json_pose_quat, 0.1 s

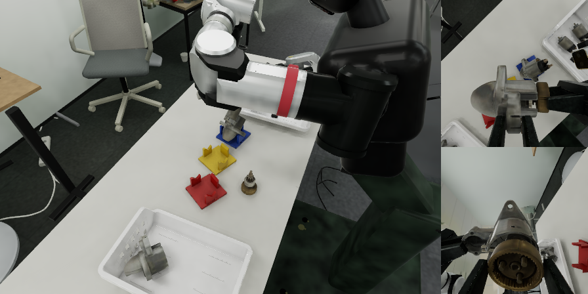R 369 -99 319, 68 73 -6, -5 -4 -100, 62. L 410 -42 412, 22 -21 -95, -68 -74 0, 17. Camera 41 691 913, 31 -61 -73, -89 -45 0
{"right": {"position": [0.369, -0.099, 0.319], "rotation": [0.638, -0.677, 0.270, -0.249], "gripper": 0.062}, "left": {"position": [0.410, -0.042, 0.412], "rotation": [0.056, 0.921, -0.359, 0.142], "gripper": 0.017}}

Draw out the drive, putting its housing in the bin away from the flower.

{"right": {"position": [0.359, -0.107, 0.320], "rotation": [0.644, -0.671, 0.265, -0.254], "gripper": 0.021}, "left": {"rotation": [0.055, 0.921, -0.359, 0.142], "gripper": 0.001}}
